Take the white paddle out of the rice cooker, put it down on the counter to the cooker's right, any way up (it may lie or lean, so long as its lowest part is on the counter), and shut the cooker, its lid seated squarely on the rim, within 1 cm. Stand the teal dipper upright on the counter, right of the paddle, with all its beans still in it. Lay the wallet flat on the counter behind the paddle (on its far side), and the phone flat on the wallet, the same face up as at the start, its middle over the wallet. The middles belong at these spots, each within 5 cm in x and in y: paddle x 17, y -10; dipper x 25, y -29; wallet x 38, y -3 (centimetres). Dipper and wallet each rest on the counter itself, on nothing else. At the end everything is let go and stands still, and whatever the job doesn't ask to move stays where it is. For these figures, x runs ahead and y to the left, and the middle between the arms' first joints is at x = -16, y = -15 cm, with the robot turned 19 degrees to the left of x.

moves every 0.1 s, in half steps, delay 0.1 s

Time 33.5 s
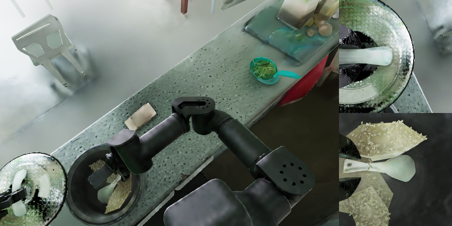C568 R440733271480595478426500567028e523662311 L369684254492593536598500522024e405627169

R505504499499500497477
R505504499498500499477
R505504499498500499477
R504482498
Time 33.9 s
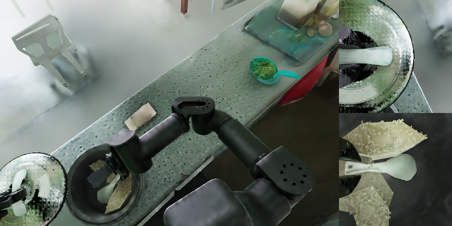C568 R440733271480596479426499567024e523661311 L369684254492593536598500522024e405627169

R504462498
R501438498499500502490
R498426499497498505490
R502410504490496508490
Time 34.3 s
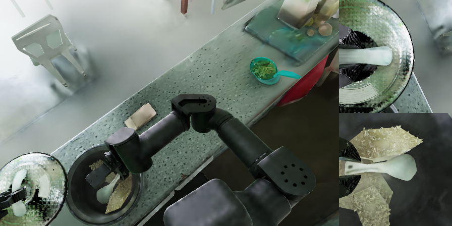C568 R441726270480595478426500567024e523658313 L369684254492593536598500522024e405627169

R504398512486498512490e535448540
R502396515486498515490e539448540
R499400518491498515490
R502428508491496511490
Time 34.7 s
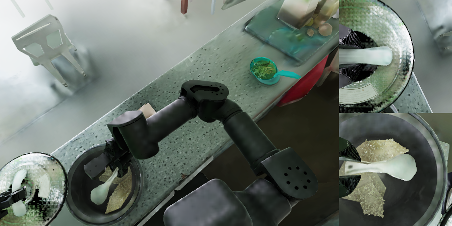C568 R443708272474591469425501566024e529650319 L369684254492593536598500522024e405627169

R501448505493496508490
R502474504
R499488502
hold
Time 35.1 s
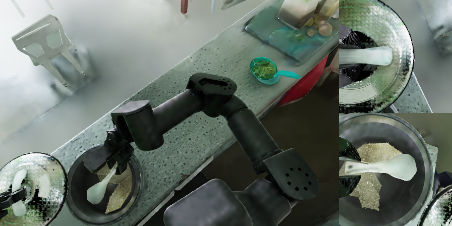C568 R443700273471589465424501564024e533647322 L369684254492593536598500522024e405627169

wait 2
R522498511499504502490
R542498523499508502490
R571500541499514502490
R591500550498516503490
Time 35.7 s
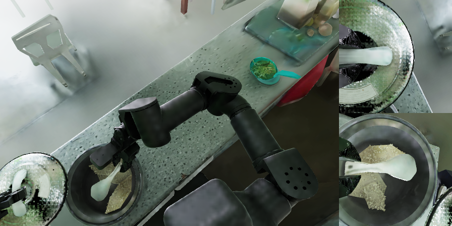C568 R449699276469589466426500567024e539649324 L369684254492593536598500522024e405627169

R605500559498518503490e621512536
R606500560498518503490e632500529
R605498566500520504490 L527502505
R609500563498520503490 L554504507e503492495
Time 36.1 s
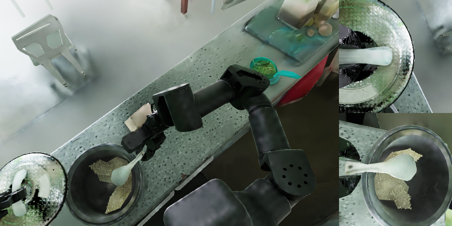C568 R470700288464588469435500576024e562651330 L370684254491593536598501522024e405627168

R610502562499520502490 L593508512e504496489
R609502563499520502490e660468475 L611508513
R602520559499518502490e659466458 L632510517
R601540561499520502490 L635512516
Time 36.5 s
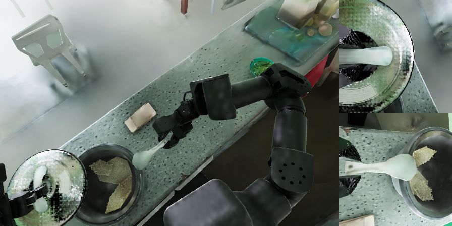C568 R491700300458586473446500584024e591649327 L389685258491593537597501522024e406627167

R576578537497518501490 L635514516498500499490
R551606524498516499490 L635514516
R523628500497510498490 L630518513
R506636494495508497490 L624520512
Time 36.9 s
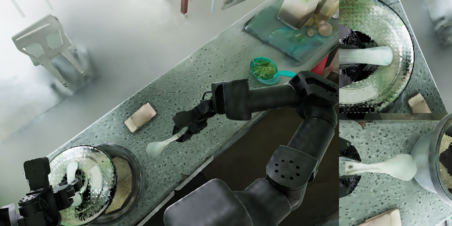C568 R503715309453586479456498590024e611648318 L415687262491593537597501524024e406628166

R497630486495504497490 L585540507
R497622486497504498490 L551558500
R500592488 L521552496
R503570490 L512538496e496520502
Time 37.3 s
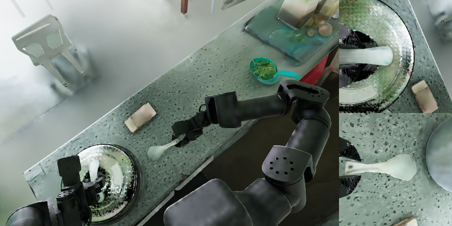C568 R502739308453586479459499591024e610656317 L429694264491592537597501523024e405628169

R499542497 L502528497e497518501
R502532497 L502524497
R501516498e501516494 L502514497
R501508498e501512494 L502508497
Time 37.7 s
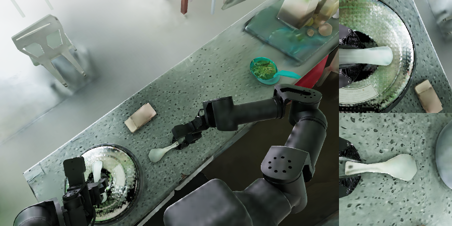C568 R502747307453586479459500591024e608660317 L430699264491593537597501522024e404630169

L502504497
L502504497
L502504497
L502504497
L502504497
L501504498
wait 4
R500500500500500500527 L501502498498500499540
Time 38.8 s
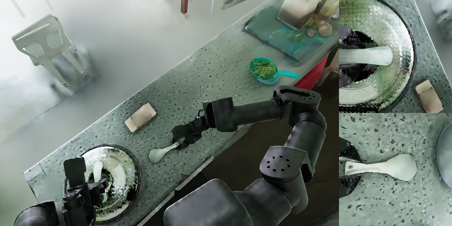C568 R502748307453586479459500591024e609661316 L430699264491593537597500523024e404631169

R500500500500500500527 L501502498498500499540
R500500500500500500524 L501502498498500499538
R500500500500500500510 L500500500500500500520
L500500500500500500508
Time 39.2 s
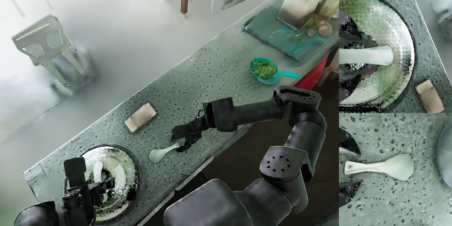C568 R502748307453586479459500591048e609661316 L430699263491593536597500523060e404630169

hold
hold
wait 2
R503474502 L502480492
R506448506 L504462486
